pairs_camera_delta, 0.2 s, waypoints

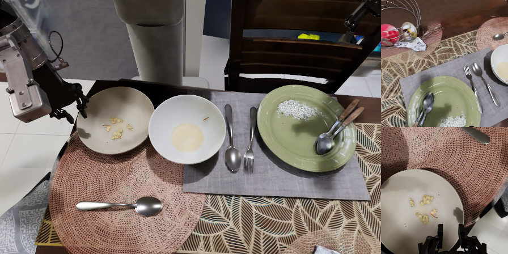R -260 -28 504, 18 64 75, -90 42 -15, 24. L 331 -158 407, -24 84 49, -92 -35 15, 71. Camera 552, 3 -46 -89

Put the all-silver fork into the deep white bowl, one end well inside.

R: position x=-6 y=-3 z=-10 rotation rx=-0.3 ry=+0.1 rz=-0.2 grip=-1
